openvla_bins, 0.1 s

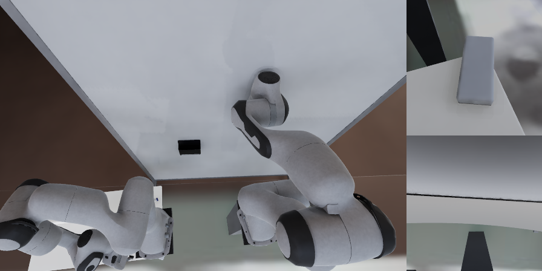R 218 -56 937, 2 47 88, 99 -10 3, 78. L -348 564 1080, 51 49 71, -21 87 -46, 78. Camera 1289, -2 -46 -89

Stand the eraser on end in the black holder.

128 128 128 128 128 128 255 128 127 128 128 128 128 255
